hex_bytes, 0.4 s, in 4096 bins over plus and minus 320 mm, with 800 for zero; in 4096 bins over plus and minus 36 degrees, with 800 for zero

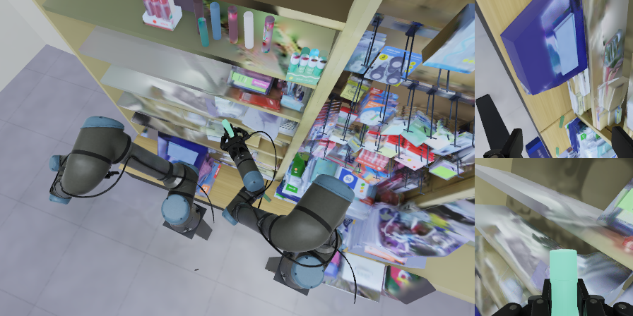R -39 1004 544, -33 24 91, 87 -30 40, 27. L -628 1289 469, 58 77 26, 45 -57 69, 88. Camera 1875, 0 93 37, 100 0 0

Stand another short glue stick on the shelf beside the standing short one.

A4F8A67CC72C93C89FFFD800800800800800800000
